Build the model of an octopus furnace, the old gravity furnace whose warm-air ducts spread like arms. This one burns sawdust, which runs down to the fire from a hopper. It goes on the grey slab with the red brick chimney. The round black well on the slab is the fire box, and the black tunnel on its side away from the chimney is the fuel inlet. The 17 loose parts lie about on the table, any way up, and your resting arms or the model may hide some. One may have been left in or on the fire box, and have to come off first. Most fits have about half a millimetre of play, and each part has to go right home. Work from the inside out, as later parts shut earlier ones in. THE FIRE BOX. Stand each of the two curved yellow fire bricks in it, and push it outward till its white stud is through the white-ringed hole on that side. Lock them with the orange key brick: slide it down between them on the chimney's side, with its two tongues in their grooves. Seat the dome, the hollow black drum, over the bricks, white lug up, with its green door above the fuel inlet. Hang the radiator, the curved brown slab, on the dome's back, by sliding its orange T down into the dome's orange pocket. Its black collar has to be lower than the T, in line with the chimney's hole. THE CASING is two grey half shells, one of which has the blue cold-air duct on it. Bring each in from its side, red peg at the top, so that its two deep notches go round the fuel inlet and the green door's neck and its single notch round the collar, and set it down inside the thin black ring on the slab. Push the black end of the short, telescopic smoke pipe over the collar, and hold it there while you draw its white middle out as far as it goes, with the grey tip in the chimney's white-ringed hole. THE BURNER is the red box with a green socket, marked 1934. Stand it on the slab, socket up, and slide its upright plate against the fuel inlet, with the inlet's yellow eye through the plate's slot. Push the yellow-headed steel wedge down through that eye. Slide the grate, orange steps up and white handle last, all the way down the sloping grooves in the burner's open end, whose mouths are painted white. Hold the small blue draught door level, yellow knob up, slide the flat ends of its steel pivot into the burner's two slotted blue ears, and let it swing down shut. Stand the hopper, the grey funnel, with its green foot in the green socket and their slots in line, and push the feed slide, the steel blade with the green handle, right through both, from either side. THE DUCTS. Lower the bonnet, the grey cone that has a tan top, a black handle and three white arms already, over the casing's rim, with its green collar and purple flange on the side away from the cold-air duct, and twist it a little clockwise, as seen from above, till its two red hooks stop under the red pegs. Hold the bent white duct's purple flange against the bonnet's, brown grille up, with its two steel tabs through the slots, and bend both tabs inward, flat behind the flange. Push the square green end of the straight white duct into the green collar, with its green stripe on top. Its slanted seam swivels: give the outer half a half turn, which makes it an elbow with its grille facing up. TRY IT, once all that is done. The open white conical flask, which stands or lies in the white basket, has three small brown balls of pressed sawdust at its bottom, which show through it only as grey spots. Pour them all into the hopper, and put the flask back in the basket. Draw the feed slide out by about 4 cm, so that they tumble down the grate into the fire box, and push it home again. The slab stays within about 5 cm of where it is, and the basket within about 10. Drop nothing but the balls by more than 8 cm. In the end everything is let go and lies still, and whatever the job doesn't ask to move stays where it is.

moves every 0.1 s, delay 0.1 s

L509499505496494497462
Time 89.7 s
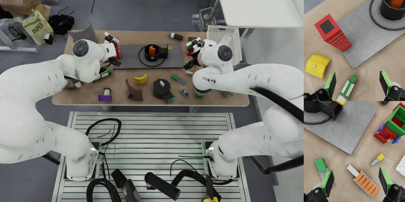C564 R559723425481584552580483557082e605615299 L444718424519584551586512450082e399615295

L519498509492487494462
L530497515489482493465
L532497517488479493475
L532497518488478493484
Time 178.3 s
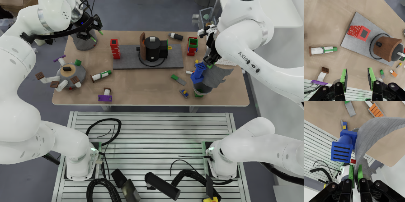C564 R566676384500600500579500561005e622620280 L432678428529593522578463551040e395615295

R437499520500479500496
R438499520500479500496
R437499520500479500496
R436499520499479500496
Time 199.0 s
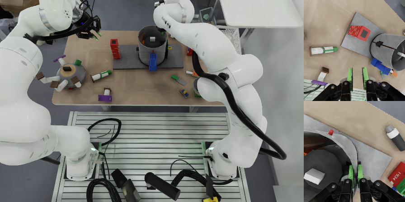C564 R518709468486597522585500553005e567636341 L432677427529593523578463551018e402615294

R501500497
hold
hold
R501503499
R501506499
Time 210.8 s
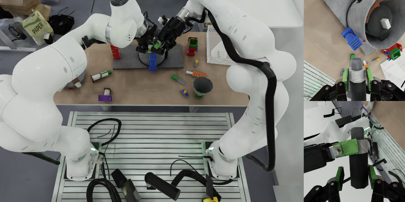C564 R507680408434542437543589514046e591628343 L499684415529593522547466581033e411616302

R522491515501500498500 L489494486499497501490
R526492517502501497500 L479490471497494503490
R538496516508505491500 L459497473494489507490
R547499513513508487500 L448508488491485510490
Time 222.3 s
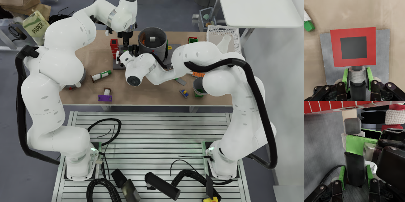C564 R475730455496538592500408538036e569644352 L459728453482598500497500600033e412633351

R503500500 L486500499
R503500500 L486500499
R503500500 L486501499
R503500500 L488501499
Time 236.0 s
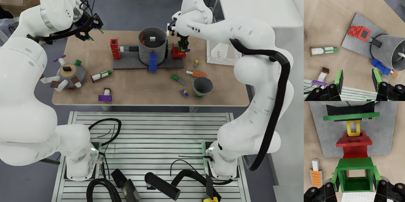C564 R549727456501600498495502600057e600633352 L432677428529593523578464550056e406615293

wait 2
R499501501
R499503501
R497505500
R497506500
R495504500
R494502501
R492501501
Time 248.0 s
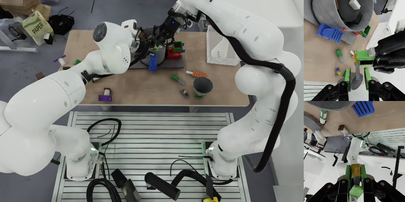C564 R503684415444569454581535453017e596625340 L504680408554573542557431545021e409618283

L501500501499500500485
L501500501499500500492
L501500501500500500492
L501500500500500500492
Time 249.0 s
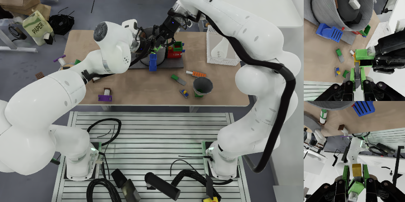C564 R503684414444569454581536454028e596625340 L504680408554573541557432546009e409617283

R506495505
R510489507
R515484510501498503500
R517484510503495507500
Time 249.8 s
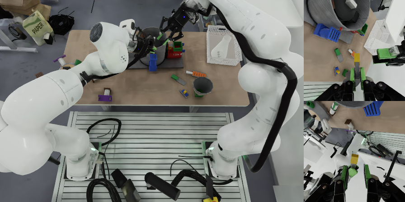C564 R511677420435561455576556467029e599625340 L503679408560569540556428541009e407617283

R508499500514492520500 L499502500506509490492
R508499499515492521500 L500502501506508491492
R509500498516494521500 L500501502506508491492
R508500498516494521500 L500501501506508491492
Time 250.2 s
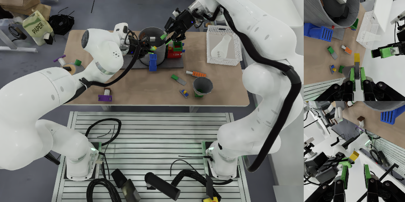C564 R515676420424549458557581490029e602623337 L502679408573558538551418528009e401616286

R508501499517495520500 L500501501507508490492
R507501499518495520500 L500501501507508490492
R506500497518497520500 L500502501508509489492
R505501497518498520500 L499502502509510488492
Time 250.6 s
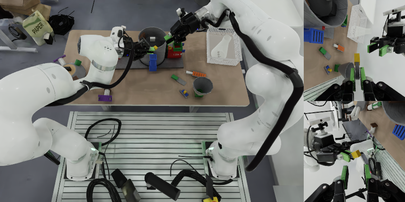C564 R518676420414534462530594516029e603622334 L502680408584544533542410513009e398616290

R498503495513499514500 L499502503510510485492
R489503493507499508500 L499503502511510485492
R489501495504499503500 L499502502513510483492
R496501499 L498502503513510482492
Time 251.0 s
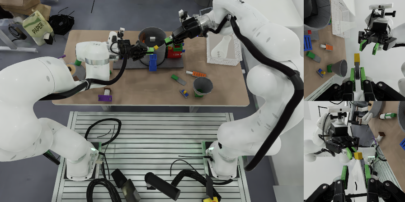C564 R516677418410524465513594531029e604621333 L502680408594522525524403494009e398615296

R502500501 L497503503513509480492
L498503504514509481492
L499501503511506485492
L499501503508504489492
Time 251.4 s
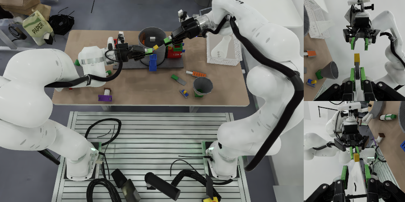C564 R516677418409524465512594532029e604621332 L501682408599493513496404473009e402615309

L500498502504501494492
hold
L499499502
L500498501
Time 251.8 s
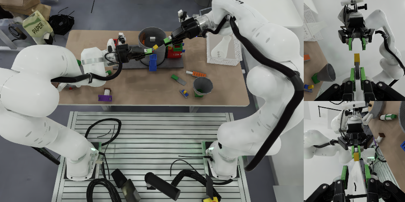C564 R516677418409524465512594532029e604621332 L501682409598485509489406469009e404616315

hold
hold
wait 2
R493502497500501500500
R485504494500502501500
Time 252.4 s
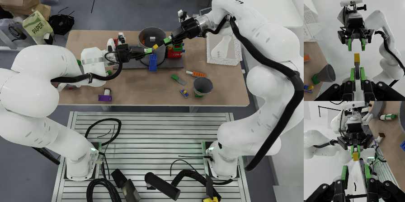C564 R515677418409524465512594532029e603621332 L501682409598485510489406469009e404616315

R479505493
R480505493
R486503496
R489503497
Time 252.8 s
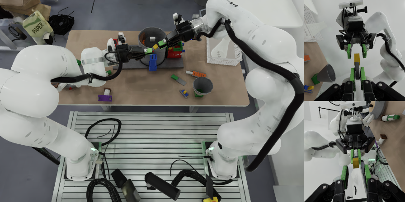C564 R508679415409523466512594532029e602620331 L501682409598485510489406469009e404616315

R493501499
R495501499
R498500500500500500471
R499500500500500500471
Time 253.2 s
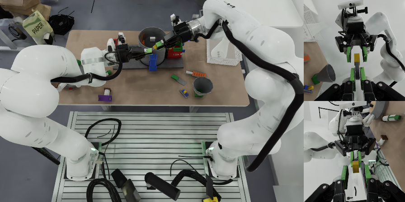C564 R506680414409523466512594532028e601620331 L501682409598485510489406469009e404616315

R499500500500500500475
R499500500500500500485
R499500500500500500489
R499500500500501500489
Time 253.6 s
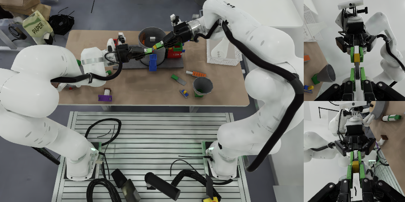C564 R506680414409523466512594532012e601620331 L501682409598485510489406469009e404616315

R499500500500501500489 L500500500500500500514
L500500500500500500513
L500500500500500500513
hold
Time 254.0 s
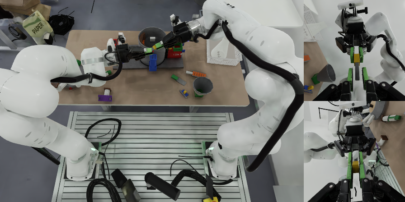C564 R505680414409523467512594532012e601620331 L501681409598485510489406469020e404616315

L491501500
L483503499
R515499499506499497490 L472503498502500503500
R529498497512498494490 L468503499503500505500
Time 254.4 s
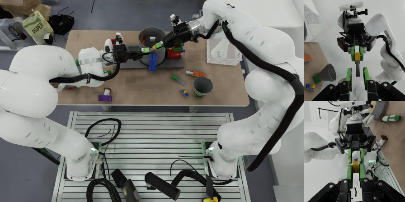C564 R506680414409524467512593533012e601620329 L496682409598486511490406468022e402616313

R539500494517496489490 L464500504507498513500
R537505492520495488490 L463500507511496520500
R531514503521493487490 L465496510513496524500
R528518514521493487490 L468496509511498523500
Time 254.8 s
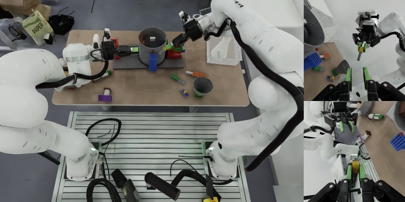C564 R520681413415544471522579558012e601617321 L482682411599506515511411456022e398615303

R522522524520491486490 L470500511511499523500
R519523528520491486490 L470499512511500524500
R515523532519489486490 L470497510511501524500
R513523534518489485490 L469497510510502524500
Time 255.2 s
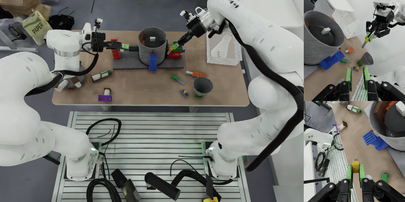C564 R529689423429567479525552581012e601618323 L468681416591536520540429443022e395616292

R509522537517488484490 L468498511509503524500
R506521537517487484490 L468498511509504525500
R502519538515486484490 L469497512508505525500
R500518540514486484490 L468498511508505525500
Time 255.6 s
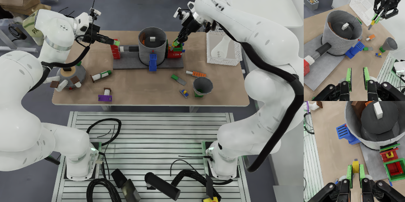C564 R533698437449585488517524596012e600621332 L455680420574563523558456431022e397616289

R497517539512487485490 L468498511507506525500
R497517537511488485490 L468498511505507525500
R498522529508490488490 L468497512504508525500
R497526522506493491490 L467497513503508525500
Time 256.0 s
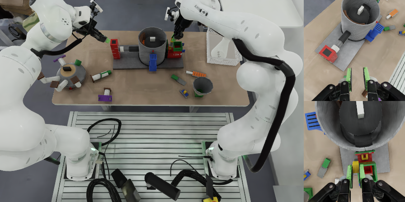C564 R531706452469595496501504600012e598627344 L442678424550583524561486422022e399616289

R498523511503497496490 L474498510502506520500
R500516505 L481499507501505515500
R501506501 L490501504500503507500
R501502501 L496501502
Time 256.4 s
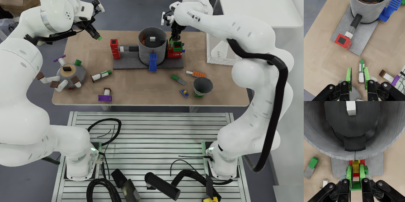C564 R530714456474597499496501600012e596630348 L433677428529593523555503417022e401615293

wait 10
R500502500
R500504500499499501490
R500504500
R500502500
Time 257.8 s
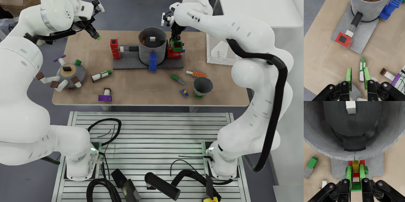C564 R530715456474597498496501600012e596631349 L432677428529593522555503416022e401615294

R500502499
R499505499
R499508499
R499508500
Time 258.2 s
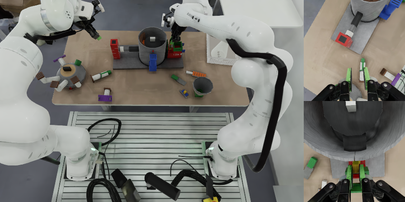C564 R530716456474596497495501600012e596631349 L432677428529593522555503416022e401615294

R500508500
R500507500
R500508500
R500508500
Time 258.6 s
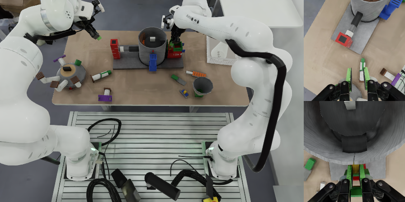C564 R530720456474596497495501600012e596631350 L432677428529593522555503416022e401615294

R500508500
R500509500
R500512500
R500514500
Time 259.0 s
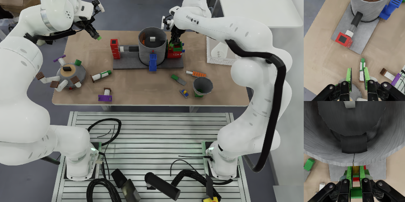C564 R530721456474596498496501600012e596632350 L432677428529593522555503416022e401615294

R500500500
R500500500
hold
hold
R500500500500500500514
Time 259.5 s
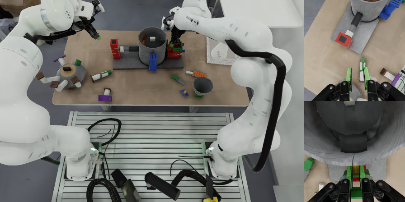C564 R531721456474596498496501600012e596632350 L432677428529593522555503416022e401615294

R500500500500500500510
R500500500500500500509
hold
R501493500
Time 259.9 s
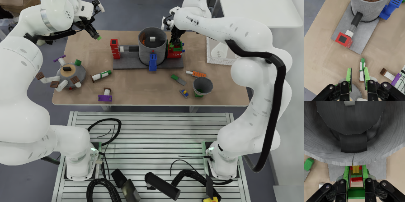C564 R531721456474596498496501600021e596632350 L432677428529593522555503416022e401615294

R501486500
R503479497499505499500
R504479494497509498500
R505487492496514497523
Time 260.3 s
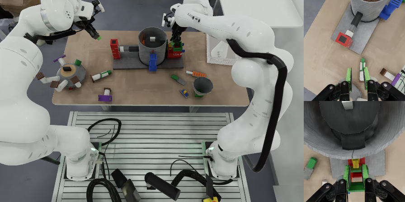C564 R532715456474597498500502600021e596631349 L432677428529593522555503416022e401615294

R505494492495517496523
R506499491495519495519
R506499490495520494510
R506499489496521494500
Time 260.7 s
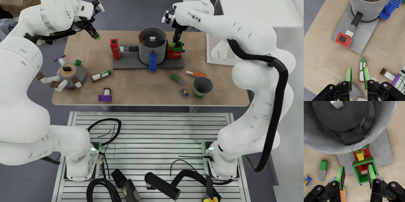C564 R534713452479598497526509596044e596629346 L432677428529593522555503416022e401615294

R506500488496523494500
R507500487496524493500
R508500487496525493500
R508500488496526493500
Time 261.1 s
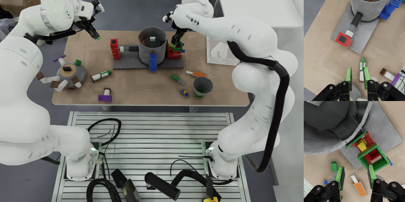C564 R537713447488599496562511578044e594627342 L432677428529593522555503416022e401615294

R508500487497527493500
R508500487498526493500
R507500487498526492500
R508501487498526492500
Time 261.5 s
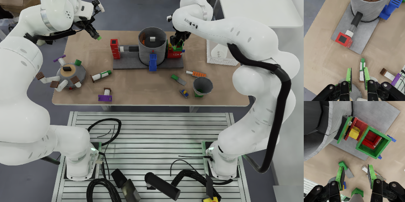C564 R540713443495600495585507552044e594625339 L432677428529593522555503416022e401615294

R507500488499526492500
R507501488500527493500
R507501488500526493500
R507504489501526492500
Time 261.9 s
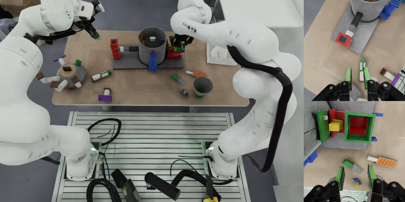C564 R542713438503600494599498515044e593624337 L432677428529593522555503416022e401615294

R506504490502526492500
R506505490502526492500
R506506491502526492500
R506507492503526492500
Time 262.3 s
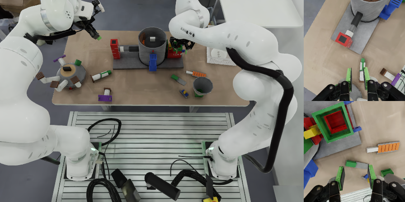C564 R545715434511599493596487476044e592623335 L432677428529593522555503416022e401615294

R504508492504526492500
R505509492504526492500
R505509493505526492500
R504511494505525492500
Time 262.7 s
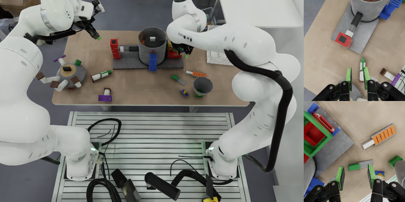C564 R547718431519598492577480440044e591623335 L432677428529593522555503416022e401615294

R504512494505525491500
R504512495506525491500
R503512495507525491500
R503512495508525492500
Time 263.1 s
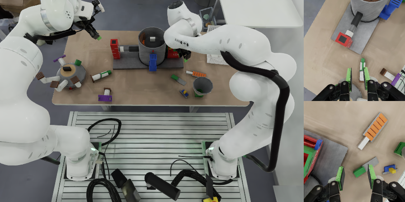C564 R549723428529595491542479412044e589624336 L432677428529593522555503416022e401615294

R504513495508525492500
R504514496508524491500
R504514495509524491500
R504516495510524491500
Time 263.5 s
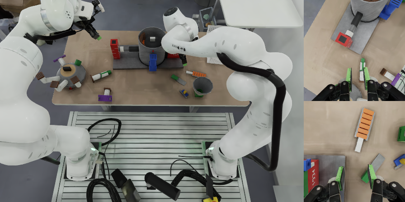C564 R550728426536593490510486402044e587625337 L432677428529593522555503416022e401615294

R505516495510524492500
R507520496507516494500
R509523497504508497500
R506514499502503499500
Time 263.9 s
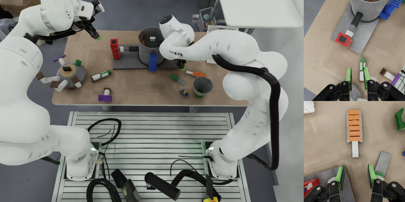C564 R553737424542590489480498402044e585627338 L432677428529593522555503416022e401615294

R503504500
R499498501
hold
hold
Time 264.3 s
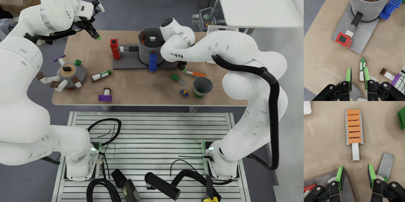C564 R554738424542590490479498402044e585627339 L432677428529593522555503416022e401615294

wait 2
R504507499
R508515498
R510520498
R509519499
R506514499
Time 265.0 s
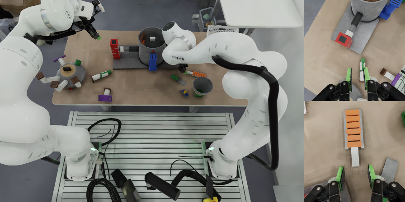C564 R557744423542590489479498402044e585627339 L432677428529593522555503416022e401615294

R504511499
R503507500
R502504501
R501501501501500500460
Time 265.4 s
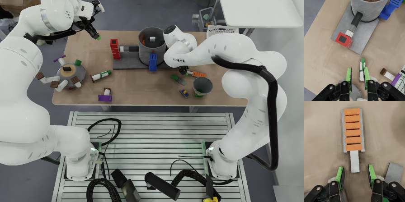C564 R558748422542590490479498402044e585628340 L432677428529593522555503416022e401615294

R500501501501500500460
R500501500501500500460
R500500500500500500470
R500500500500500500479
